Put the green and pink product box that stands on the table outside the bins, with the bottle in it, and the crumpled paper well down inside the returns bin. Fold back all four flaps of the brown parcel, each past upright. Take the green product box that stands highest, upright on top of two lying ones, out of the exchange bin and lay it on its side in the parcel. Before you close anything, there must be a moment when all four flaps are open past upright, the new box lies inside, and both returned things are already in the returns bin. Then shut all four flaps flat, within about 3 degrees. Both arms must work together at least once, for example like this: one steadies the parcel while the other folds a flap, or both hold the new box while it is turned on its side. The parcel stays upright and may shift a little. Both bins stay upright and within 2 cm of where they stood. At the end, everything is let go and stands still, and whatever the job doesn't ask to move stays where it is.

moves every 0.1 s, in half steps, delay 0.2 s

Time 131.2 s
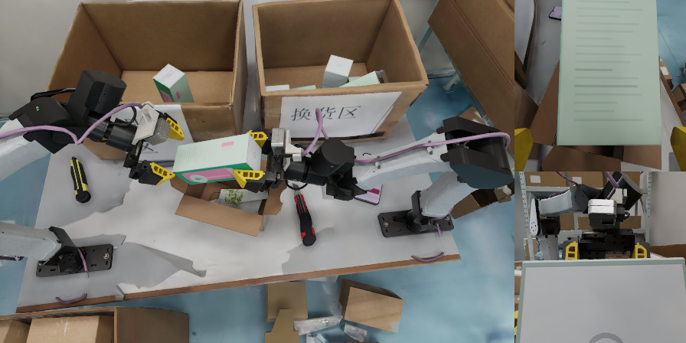C564 R486640328404475509509500600068 L455645332579560490492495400093

L516510495
L516512497
L516516497
L514516499
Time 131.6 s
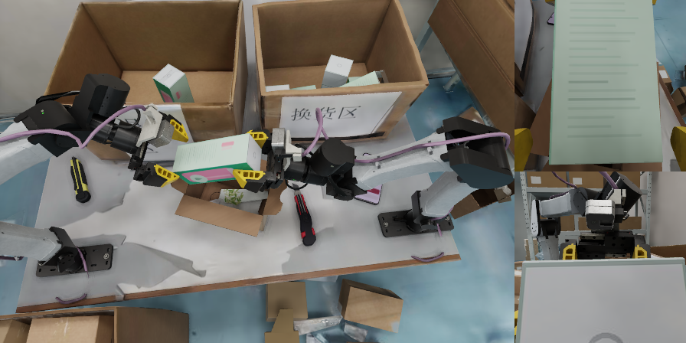C564 R486640328404475509509500600068 L457645331581558490490495401093

L510516503
L506514504
L504516504502498502460
L504516502502498502460
